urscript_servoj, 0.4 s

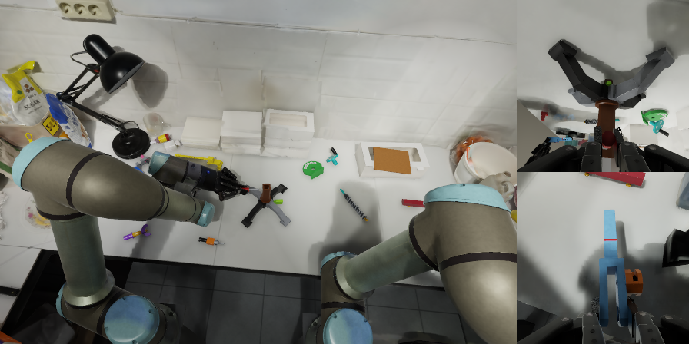R joints -3 -75 115 -120 -66 67, 216 -745 75, 43 14 -89, 31 -95 0, 29. L joints 72 -66 132 -189 -144 47, 449 32 126, 6 -87 -50, 99 11 -7, 14. Camera -96 -38 1053, 56 2 -83, 6 -100 2
servoj([-0.0590, -1.3029, 1.9987, -2.0882, -1.1449, 1.1703]) # right
rq_move(170) # right
servoj([1.2565, -1.1492, 2.2992, -3.3000, -2.5169, 0.8261]) # left
rq_move(214) # left

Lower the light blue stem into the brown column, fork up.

servoj([0.0552, -1.3489, 1.9818, -2.1073, -1.1819, 1.0895]) # right
rq_move(255) # right
rq_move(254) # left
